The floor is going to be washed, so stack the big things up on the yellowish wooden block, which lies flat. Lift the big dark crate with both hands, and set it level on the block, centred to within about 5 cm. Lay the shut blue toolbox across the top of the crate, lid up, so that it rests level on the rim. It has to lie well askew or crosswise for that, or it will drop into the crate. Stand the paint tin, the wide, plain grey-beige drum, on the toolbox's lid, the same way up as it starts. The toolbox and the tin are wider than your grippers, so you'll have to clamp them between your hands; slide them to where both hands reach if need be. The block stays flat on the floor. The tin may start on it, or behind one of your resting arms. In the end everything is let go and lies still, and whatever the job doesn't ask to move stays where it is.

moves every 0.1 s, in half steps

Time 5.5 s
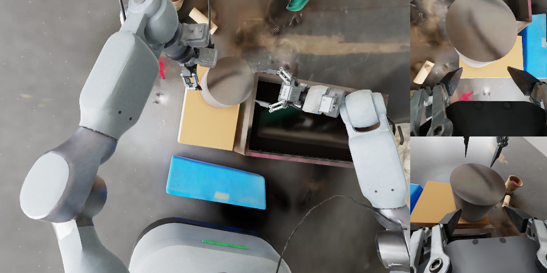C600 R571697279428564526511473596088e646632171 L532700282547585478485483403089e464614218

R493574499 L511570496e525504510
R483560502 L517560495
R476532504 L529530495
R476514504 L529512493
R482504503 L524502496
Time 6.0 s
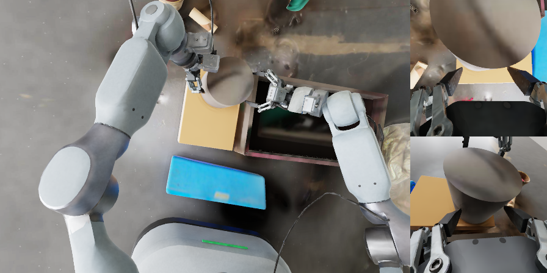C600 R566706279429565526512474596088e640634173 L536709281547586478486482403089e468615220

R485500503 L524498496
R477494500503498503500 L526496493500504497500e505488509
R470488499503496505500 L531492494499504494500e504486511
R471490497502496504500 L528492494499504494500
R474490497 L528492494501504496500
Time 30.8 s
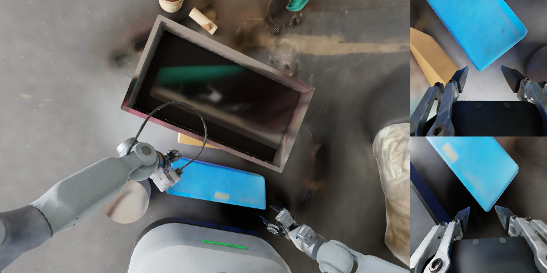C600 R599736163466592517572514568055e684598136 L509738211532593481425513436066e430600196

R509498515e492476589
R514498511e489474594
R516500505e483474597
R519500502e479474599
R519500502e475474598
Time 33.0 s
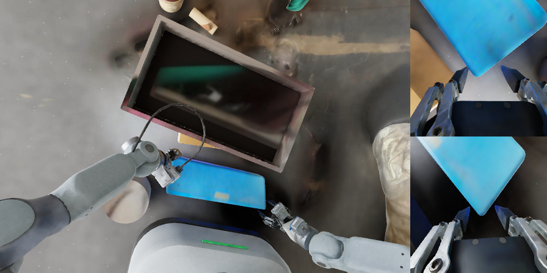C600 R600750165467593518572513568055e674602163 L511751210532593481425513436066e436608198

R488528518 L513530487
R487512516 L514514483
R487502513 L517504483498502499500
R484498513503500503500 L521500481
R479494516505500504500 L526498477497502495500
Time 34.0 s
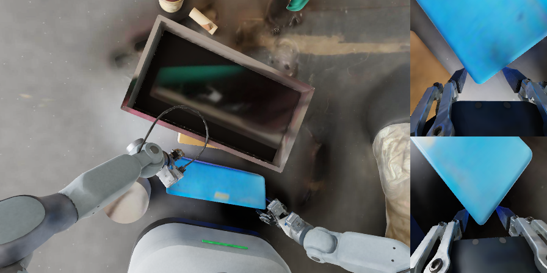C600 R599752167467593518572513568057e672606165 L513754210532593482425513436069e438611198

R460484527505498509500 L545490467495504491500
R460484527505498509500 L545490467495504491500
R460484527507498508500 L545490467495504491500
R460484527507498508500 L545490467495504491500
R460484527505498509500 L545490467495502491500
R461484525505498509500 L545490467495502491500
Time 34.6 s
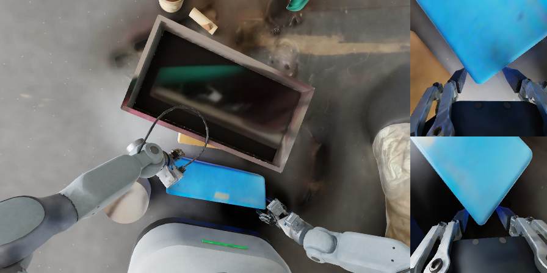C600 R599753167467593518572512568057e672606165 L513754210532593482425513436069e437611198

R461484525505498509500 L545490467493504489500
R455480528507498511492 L552486467493504489492
R451476529506498512492 L561482469493504487492
R446468531507498513493 L568472470494504485493
R441460532507498513490 L575462471495504483493
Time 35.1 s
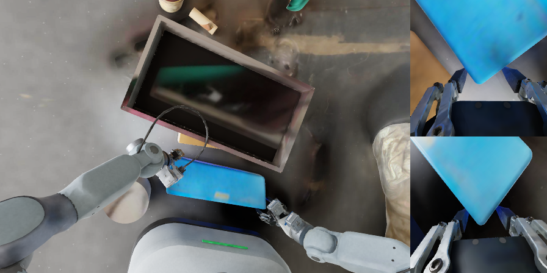C600 R598752167467593518572512568057e672605165 L513754210532593482425513436068e437611198

R442448530507498513490 L572450471494504485493
R445440527507498513490 L572440471494504485490
R447440527507498513490 L574438472495504483504
R447442527507498513490 L575442473494504482500
R447450527507498513490 L575450473494506482500
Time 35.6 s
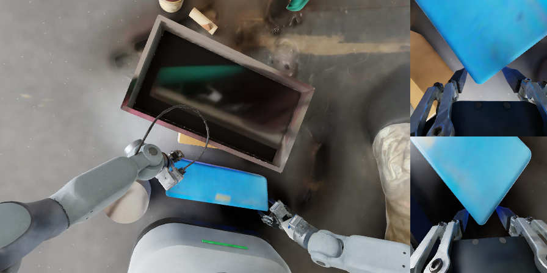C600 R598745168467593518572512568057e675601164 L512747209531593482425512435068e434607197

R447458527507498513490 L574456475495506483500
R446464526507498513490 L573462474495506483500
R447468524506498512490 L574468472495504483500
R447472524506498512490 L574470472495504483500
R446472526507498513490 L574472472495504483500
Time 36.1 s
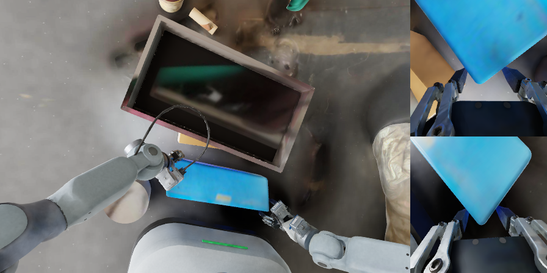C600 R598744168468593518572512568057e676598164 L512746209531593482425512435068e433605197

R446472526506498515490 L573472474495504483500
R446472526506498515490 L573472474495504483500
R446472526507498513490 L573472474495504483500
R446472526507498513490 L573470474495504483500
R446472526507498513490 L573470474495504483500
R445452527507498513490 L569452471495504483500
R442432530507496513490 L567432472495504483500
R438402529507494513490 L558402467495502483500
R435382530507492513490 L550382463495500483500
R431366522506492515490 L539368455495500483500
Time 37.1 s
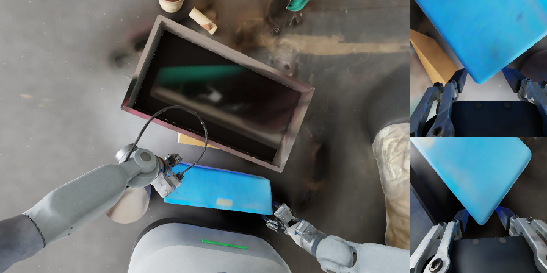C600 R596730168467593517570512570057e679589161 L509731207532593482427512433068e426596191

R429362517507490513490 L535364451495498483500
R431362516506488512490 L529364449497496485500
R432364514506486512490 L526366446499494486500
R438372517504486514490 L529372451499492486500
R442378518504484514504 L531382453497490485500
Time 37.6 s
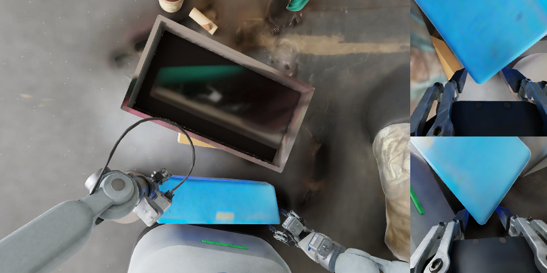C600 R591704170465593514563512577056e684572153 L500705200534593485434512426067e415577174

R448388523503484513500 L543392460498490483500
R451396525503484513490 L549400465500492484500
R457404534503484513490 L555406473500492484500
R459408539503482513504 L557408477500492484500
R463414549506480512500 L561414488500492484500
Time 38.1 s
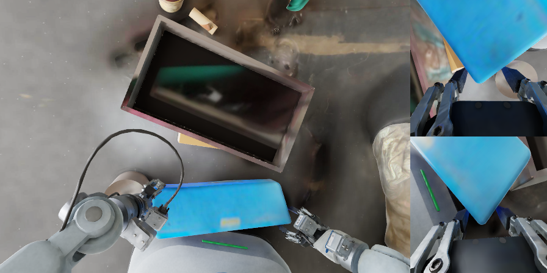C600 R592687178464593509553513584056e684557148 L497688196535593490445512417067e412565159

R465418559504480514490e478426521 L562418496500492484500e500472477
R469426567503478513490e469422542 L568426508501490486500e500482490
R473434571503478513504 L571432514501490486500
R472444575500478513500 L573440521503492484500
R471448587501478514500e462454554 L573446533504492485500
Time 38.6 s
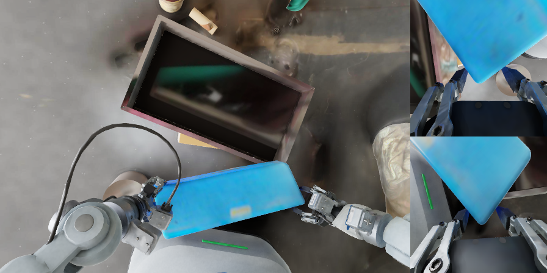C600 R595676197463593503540512591056e678543156 L500678202536593495458512410067e412561155

R470456594501478514500e457462563 L572454545504492485500
R470462594500478513500 L575460550504492485500
R466468593500480513500 L570466557504492485500
R463472591501480514500 L568470560506494487500
R459478585500482516500 L565474560504494488500
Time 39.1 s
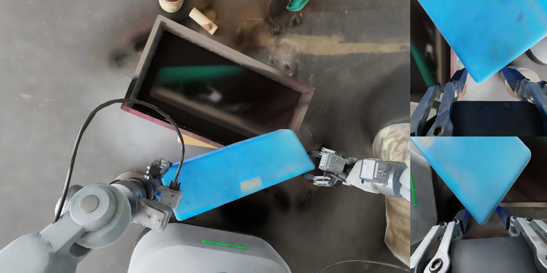C600 R600674222463593499528512595056e668539171 L505675214537593500470512405067e413567162

R456482583499482514500 L562476563506494489500
R452484582499482514500 L558478565506496489500
R449486579500482513500 L557480566507496488500
R447488575500484513500 L556482568507498488500
R445490571499484514500 L556484568509498489500
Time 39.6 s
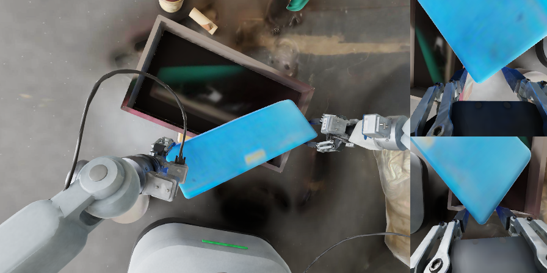C600 R602676243464593495519513597056e658544186 L507677227537593504479512403067e414574171

R445492568499484514500 L554484567509498489500
R442494566499484514500 L554484567509498489500
R438496563497484513500 L551484567509498489500
R437496562498486512500 L553482568509500489500
R434498557500486513500 L552482566509500489500
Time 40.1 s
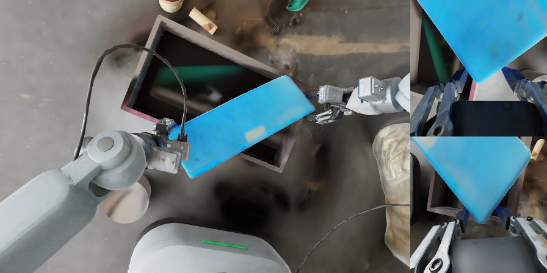C600 R602679261464593492512513598056e648553197 L509682239536593506485513402067e417580179

R434498552499488514500 L552482566509500489500
R431500547497488513500 L551482561509500489500
R430500546497488513500 L551480561509500489500e517534529
R429500540499488514500e457560527 L550478556509500489500e516532525
R430500533499488514500e461560523 L553478553508502486500
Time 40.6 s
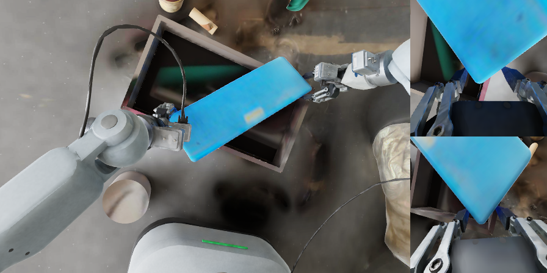C600 R601683275465593491507512599056e639565205 L509685248536593508489513401067e420585185

R427498521496490515500 L550478546507504488500
R427496513496492515500 L549476542509504489500
R430498500497492513500 L550476533509504489500
R431502493497494513500 L553478527510506488500
R433504487497494513500 L554480523510506488500
